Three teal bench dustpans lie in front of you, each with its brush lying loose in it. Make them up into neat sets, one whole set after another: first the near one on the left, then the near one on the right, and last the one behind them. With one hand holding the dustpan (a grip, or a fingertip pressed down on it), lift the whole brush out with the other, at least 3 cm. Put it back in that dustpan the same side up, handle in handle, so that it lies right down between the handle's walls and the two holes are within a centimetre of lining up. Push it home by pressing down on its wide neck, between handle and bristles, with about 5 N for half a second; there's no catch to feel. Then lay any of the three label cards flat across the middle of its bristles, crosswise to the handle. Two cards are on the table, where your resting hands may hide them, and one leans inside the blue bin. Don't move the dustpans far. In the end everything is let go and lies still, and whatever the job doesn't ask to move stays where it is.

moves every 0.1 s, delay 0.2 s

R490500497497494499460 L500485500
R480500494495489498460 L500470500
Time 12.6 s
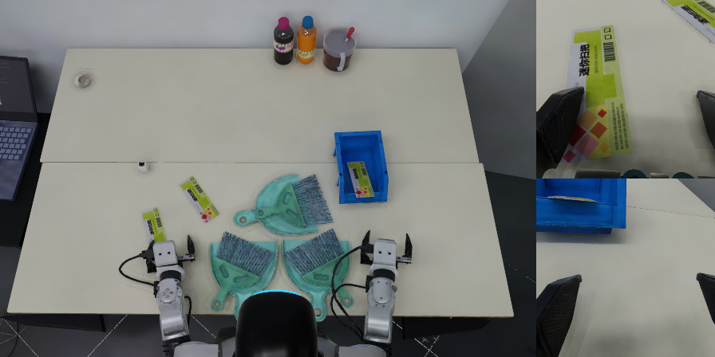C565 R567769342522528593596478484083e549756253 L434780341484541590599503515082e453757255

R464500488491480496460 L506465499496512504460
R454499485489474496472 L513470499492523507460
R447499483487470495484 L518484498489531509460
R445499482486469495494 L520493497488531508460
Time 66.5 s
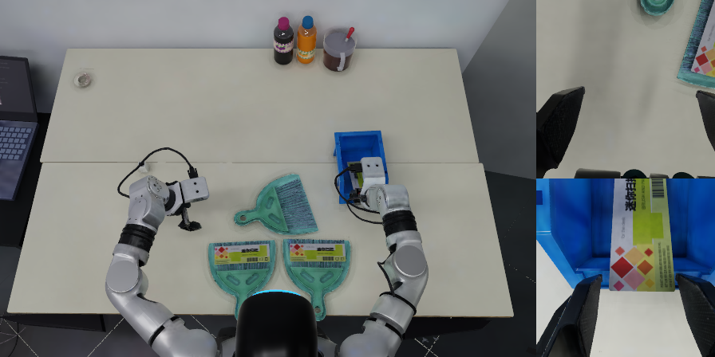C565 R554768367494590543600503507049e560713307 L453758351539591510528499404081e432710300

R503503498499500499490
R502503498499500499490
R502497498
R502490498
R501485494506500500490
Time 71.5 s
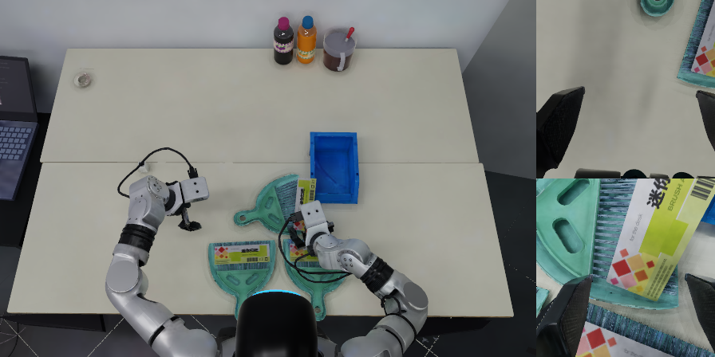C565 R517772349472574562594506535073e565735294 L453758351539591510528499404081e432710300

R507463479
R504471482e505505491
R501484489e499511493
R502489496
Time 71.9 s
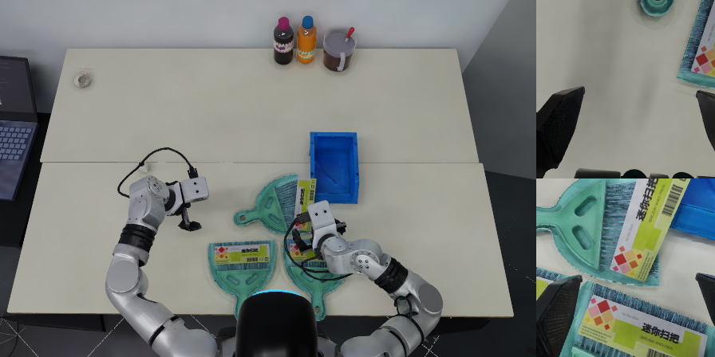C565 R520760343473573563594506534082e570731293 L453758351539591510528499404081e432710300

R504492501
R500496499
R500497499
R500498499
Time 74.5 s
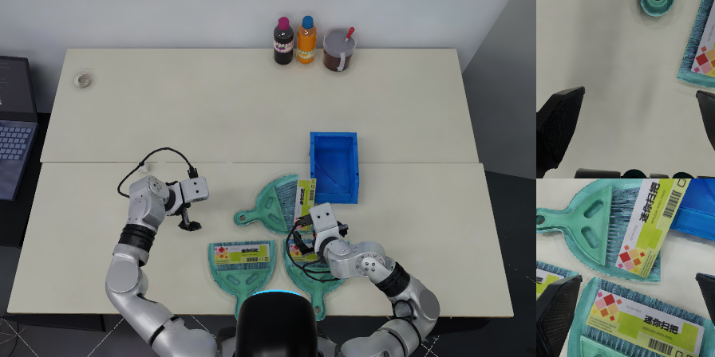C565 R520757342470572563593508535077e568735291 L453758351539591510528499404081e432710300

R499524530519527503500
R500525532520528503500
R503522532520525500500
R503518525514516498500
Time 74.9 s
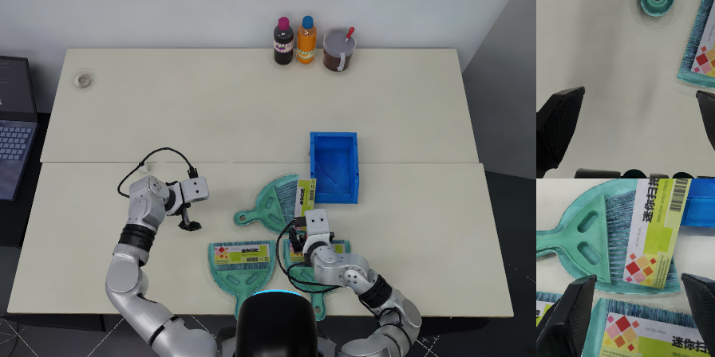C565 R516765346479563575598514515061e562744287 L453758351539591510528499404081e432710300

R503516519510509497500
R503513513506503496500
R500511510504501497500
R500506506503500496500
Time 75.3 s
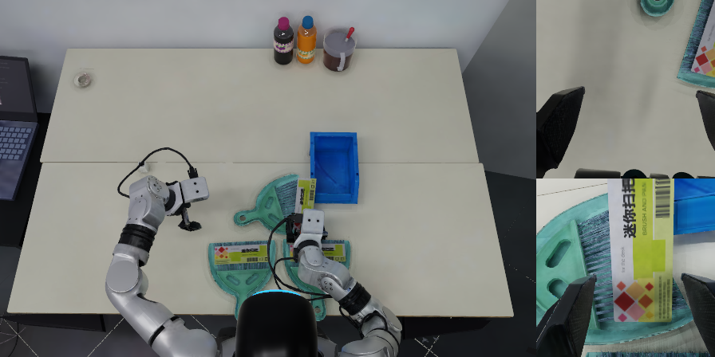C565 R516773354493554584599515498061e554750284 L453758351539591510528499404081e432710300

R499501504504499497500
R499497502504499497473
R498496501504499497473
R499497501503499497484
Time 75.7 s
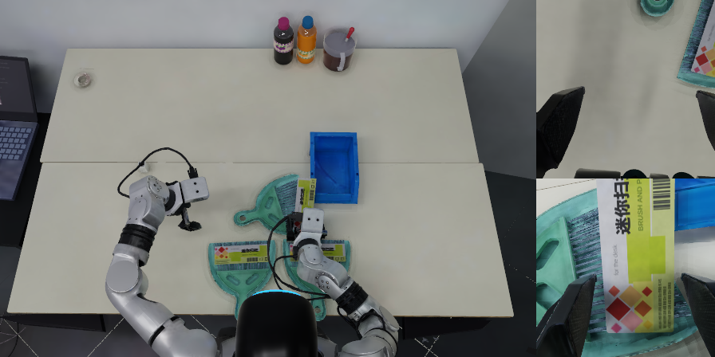C565 R517776356494554584599515497055e553751284 L453758351539591510528499404081e432710300

R499497501503499497490
R499498501503499497490
R499499500502499498490
R499491499
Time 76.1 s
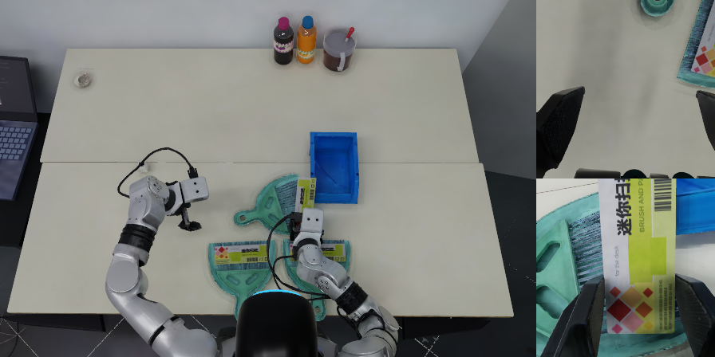C565 R517775356495552585599513498045e553751284 L453758351539591510528499404081e432710300

R499484498
R497486499498493500490
R497491502496487499490
R494496502493479498490
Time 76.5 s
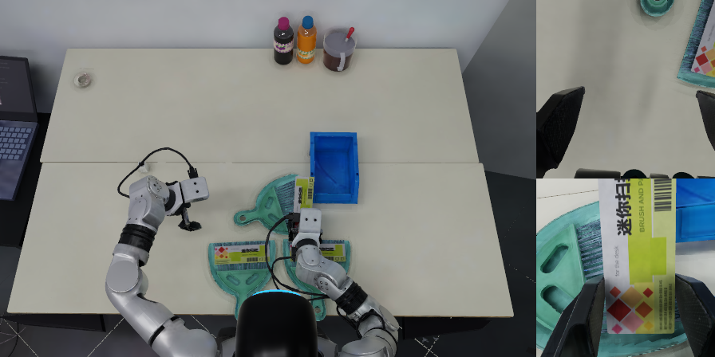C565 R516772356494551586599512500045e553750285 L453758351539591510528499404081e432710300

R491498502491475498490
R492499501486476496490
R494502501483478494490
R498504500478487491490e489476530
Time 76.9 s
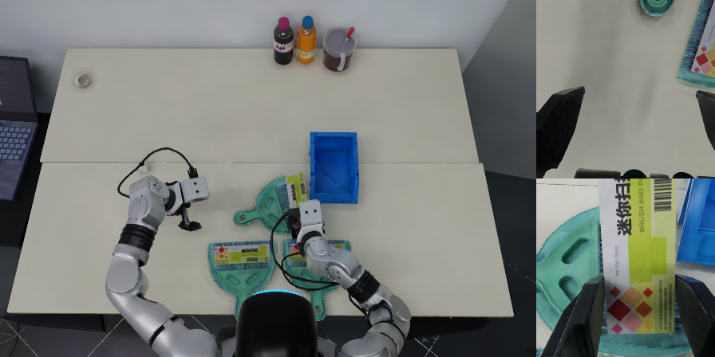C565 R513770357475557578597509524045e558744291 L453758351539591510528499404081e432710300

R503507499475495487490e479477531
R505508499474503486490
R509506499476507485490
R507506498480507489490
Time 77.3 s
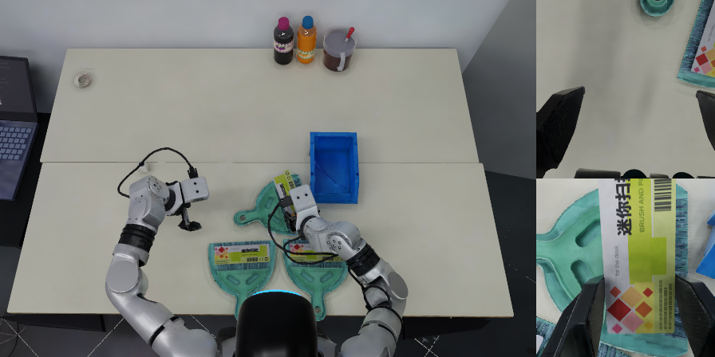C565 R511770357472576558592505538045e554736301 L453758351539591510528499404081e432710300

R507504498484506492490
R506503499491504496490
R503501499495502498490
hold
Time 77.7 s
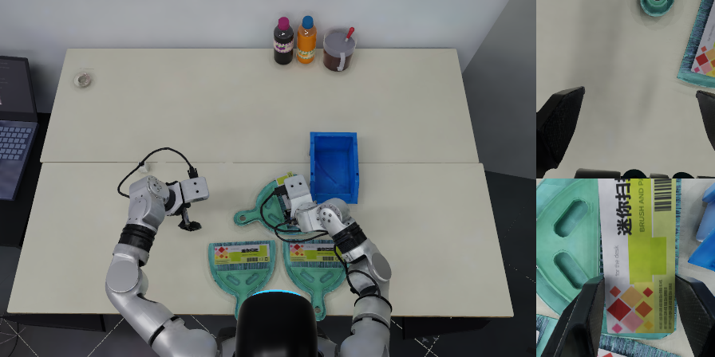C565 R512772357486590542595500532045e546729308 L453758351539591510528499404081e432710300

R500497500
R499496501
R499496501
R499497501
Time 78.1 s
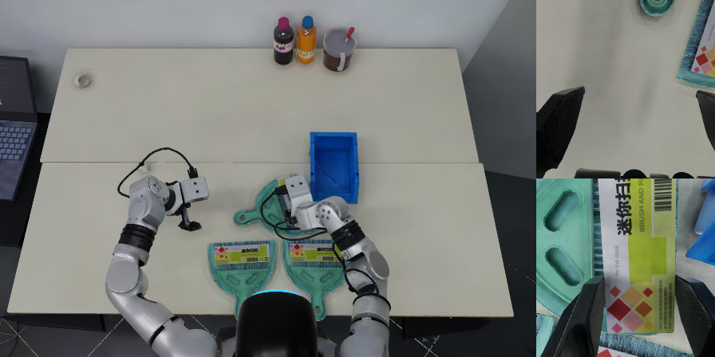C565 R513773357488591540595499531045e545728309 L453758351539591510528499404081e432710300

hold
hold
hold
hold
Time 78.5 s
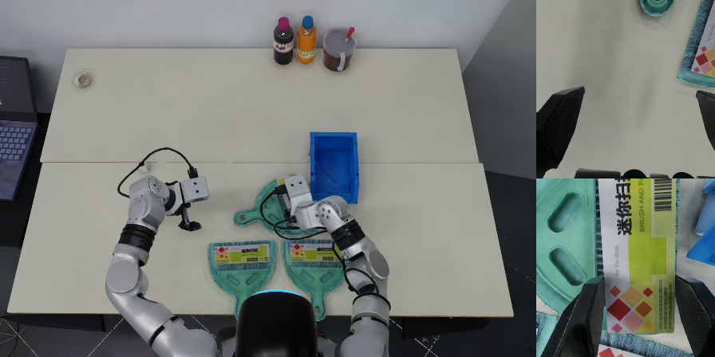C565 R513772357488591539595499531045e545728309 L453758351539591510528499404081e432710300

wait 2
R502506501500500501490
R503513500499500503490
R503516501
R504516500
R503511501
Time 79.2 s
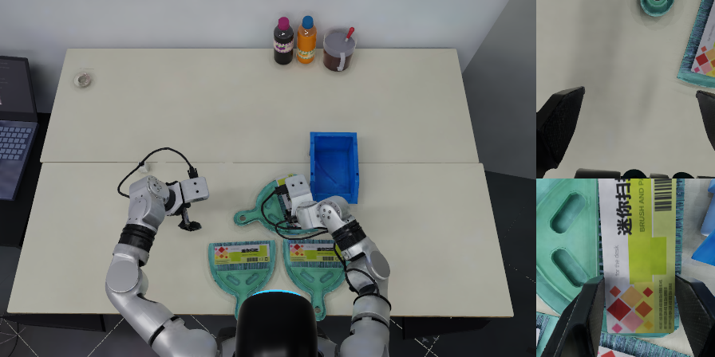C565 R513774357485591539595503531045e546728308 L453758351539591510528499404081e432710300

R501507500
R501504500500500499514
R500503499500500499512
R500502499500500499508
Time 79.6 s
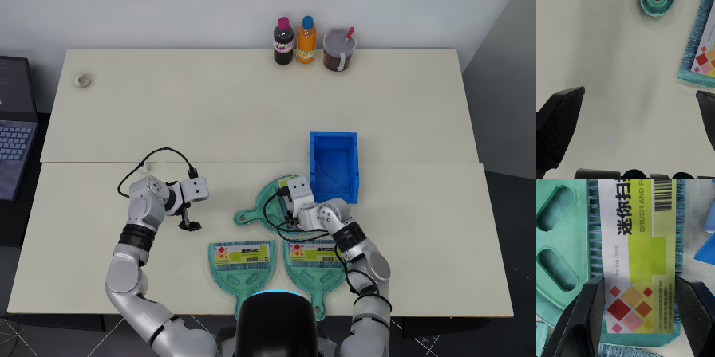C565 R513776357485591539595503530046e546729308 L453758351539591510528499404081e432710300

R500502499
R500502499
R501502500
R501495500
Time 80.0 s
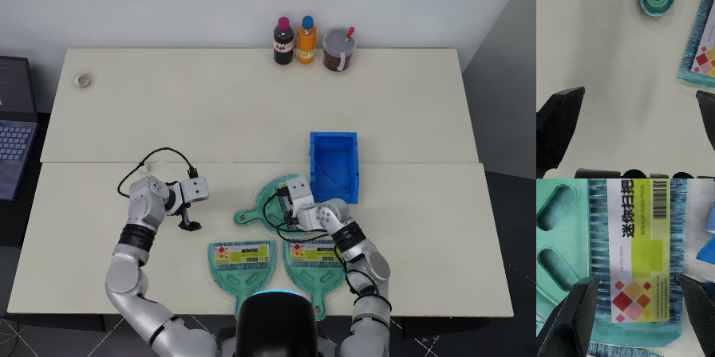C565 R513777357485591538595503530055e546729308 L453758351539591510528499404081e432710300

R500488500
R501470502506506501500
R501455505512513502500
R509452523518519504486
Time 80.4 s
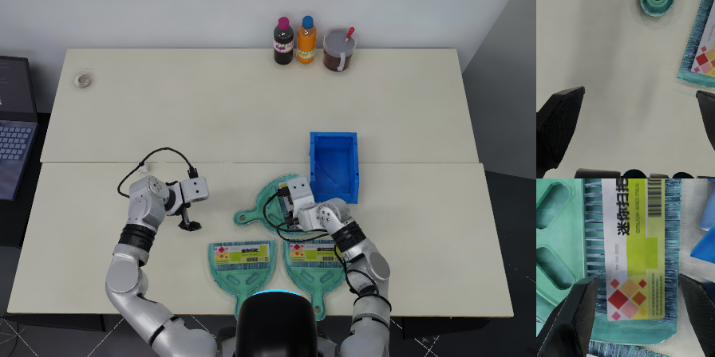C565 R514775357488591539596500529055e546729308 L453758351539591510528499404081e432710300

R518455539520522504486e497500501
R521470542517519503492e496495503
R523481538514516501500
R516492523508509500500
